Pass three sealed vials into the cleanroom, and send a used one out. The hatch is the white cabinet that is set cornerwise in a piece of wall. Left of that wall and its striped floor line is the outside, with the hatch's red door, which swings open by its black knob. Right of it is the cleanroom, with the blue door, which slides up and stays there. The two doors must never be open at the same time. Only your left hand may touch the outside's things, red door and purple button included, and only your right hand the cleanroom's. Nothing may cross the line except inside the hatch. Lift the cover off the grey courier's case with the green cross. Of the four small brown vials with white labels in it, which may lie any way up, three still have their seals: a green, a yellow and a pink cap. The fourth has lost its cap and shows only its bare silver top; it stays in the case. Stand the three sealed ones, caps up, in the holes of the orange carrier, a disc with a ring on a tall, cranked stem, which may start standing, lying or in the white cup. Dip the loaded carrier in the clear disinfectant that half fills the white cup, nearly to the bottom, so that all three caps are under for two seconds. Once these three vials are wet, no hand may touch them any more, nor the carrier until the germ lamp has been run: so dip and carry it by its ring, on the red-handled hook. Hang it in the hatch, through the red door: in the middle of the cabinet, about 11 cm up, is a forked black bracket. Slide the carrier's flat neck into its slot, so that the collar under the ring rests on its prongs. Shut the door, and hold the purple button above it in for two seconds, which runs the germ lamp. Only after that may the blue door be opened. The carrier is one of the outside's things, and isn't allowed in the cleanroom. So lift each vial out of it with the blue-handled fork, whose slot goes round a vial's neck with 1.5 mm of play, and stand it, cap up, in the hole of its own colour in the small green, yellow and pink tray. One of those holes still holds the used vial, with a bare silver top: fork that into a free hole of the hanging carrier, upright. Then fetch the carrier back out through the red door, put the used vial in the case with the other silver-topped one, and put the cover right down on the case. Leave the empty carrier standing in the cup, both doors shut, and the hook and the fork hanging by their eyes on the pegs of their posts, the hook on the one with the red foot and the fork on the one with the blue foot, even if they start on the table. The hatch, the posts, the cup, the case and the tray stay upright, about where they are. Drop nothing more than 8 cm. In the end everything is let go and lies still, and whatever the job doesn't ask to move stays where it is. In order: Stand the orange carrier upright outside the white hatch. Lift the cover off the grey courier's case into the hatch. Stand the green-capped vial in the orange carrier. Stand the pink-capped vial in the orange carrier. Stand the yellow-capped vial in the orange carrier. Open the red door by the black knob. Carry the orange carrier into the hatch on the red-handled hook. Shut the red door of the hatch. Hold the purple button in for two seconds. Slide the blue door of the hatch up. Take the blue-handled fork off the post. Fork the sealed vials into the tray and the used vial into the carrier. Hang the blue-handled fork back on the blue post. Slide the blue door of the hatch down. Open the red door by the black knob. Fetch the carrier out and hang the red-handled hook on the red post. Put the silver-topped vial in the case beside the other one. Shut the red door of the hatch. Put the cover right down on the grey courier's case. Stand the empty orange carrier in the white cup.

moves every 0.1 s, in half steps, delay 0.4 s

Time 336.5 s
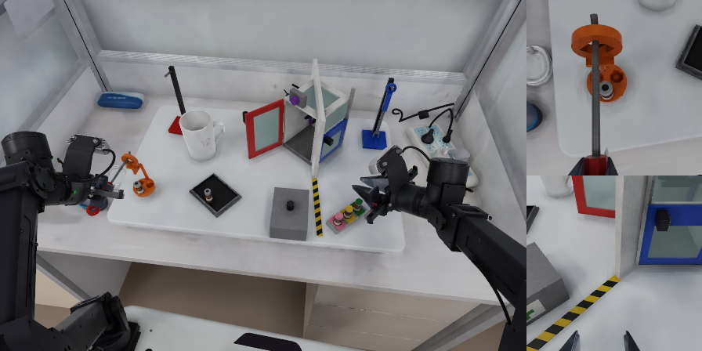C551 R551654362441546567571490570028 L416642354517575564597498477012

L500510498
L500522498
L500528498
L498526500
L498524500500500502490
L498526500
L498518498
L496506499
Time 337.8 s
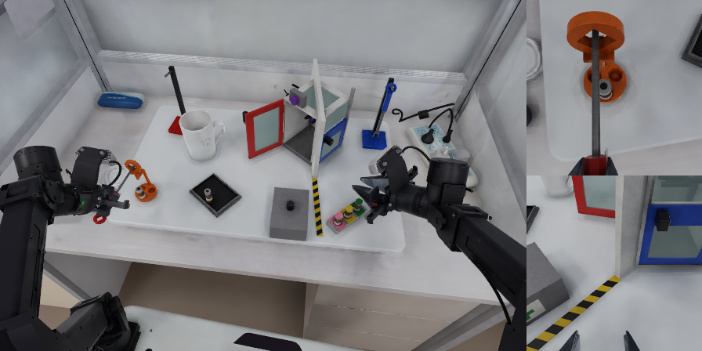C551 R551654362441546567571490570028 L416650354517575564597498476012

L498506480
L498506478
L498506478
L500506478
L500506480
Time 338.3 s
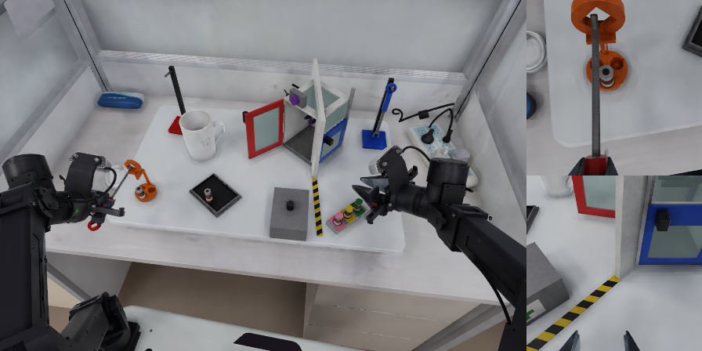C551 R551654362441546567571490570028 L414650350517575564597499476012

L501506486
L502506491
L503504493
L503504493
L503506493
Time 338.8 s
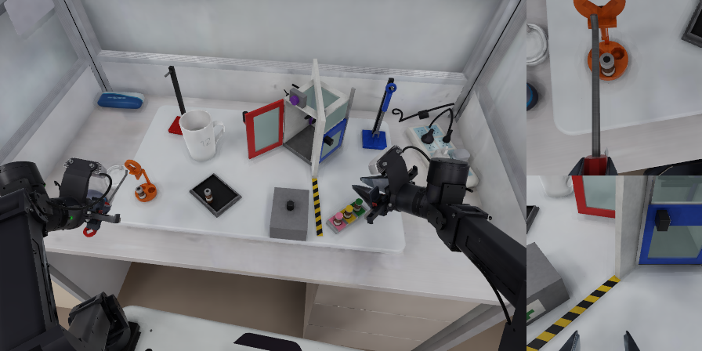C551 R551654362441546567571490570028 L413650346516575565597499476012

L503504493
L503504495
L501502496
hold
hold
hold
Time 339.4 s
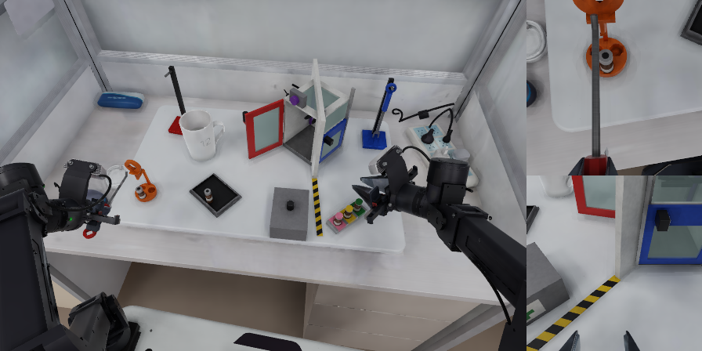C551 R551654362441546567571490570028 L413650346517575564597499476012

hold
L502454498496488491490
L505408495492478481490
L507380495491470473490
L510386488488468468490
L515402493488468466490
